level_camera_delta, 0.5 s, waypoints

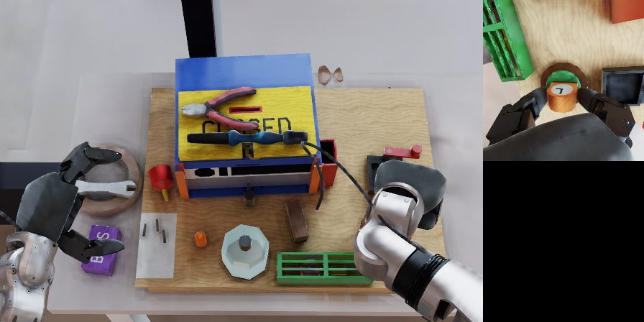R 197 832 322, 1 98 -18, 18 17 97, 37, tips -12 54 128, -13 99 125, -47 34 57. L -166 744 317, 89 41 20, -3 -38 92, 95, tips 36 23 118, 36 134 125, 51 33 44. Camera 892, -1 89 45, 100 1 0

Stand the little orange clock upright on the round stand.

R498491501500491500463
